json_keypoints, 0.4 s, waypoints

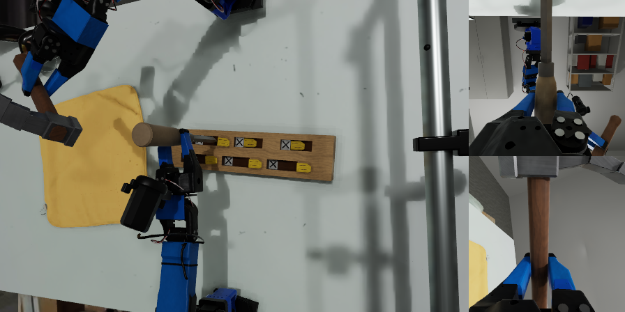R 169 -99 355, 60 80 1, 25 -19 95, 17. L 39 -32 198, 9 -99 -5, 100 9 0, 29. Camera -273 -21 699, 38 2 -93, -92 -3 -38
{"right": {"points": [96.3, -194.4, 353.9, 164.0, -95.1, 337.3, 173.1, -102.2, 371.9]}, "left": {"points": [28.2, 87.6, 204.7, 62.9, -29.6, 198.1, 14.4, -33.9, 198.2]}}

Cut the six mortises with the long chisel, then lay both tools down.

{"right": {"points": [96.3, -194.4, 353.6, 166.1, -96.6, 345.0, 171.0, -100.5, 364.0]}, "left": {"points": [10.1, 91.2, 215.1, 21.5, -28.5, 209.6, 1.5, -28.8, 209.6]}}
